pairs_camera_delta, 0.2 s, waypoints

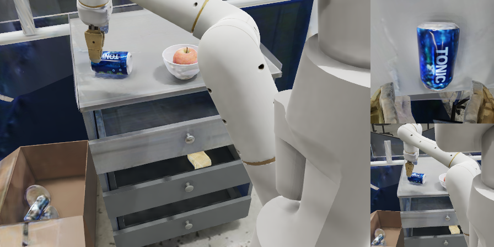R -243 -221 917, -12 53 84, -6 84 -54, 101. Camera 514, 0 -76 -64

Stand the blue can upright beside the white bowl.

position x=+0 y=-3 z=+0 rotation rx=+0.0 ry=+0.3 rz=+0.2 grip=+1
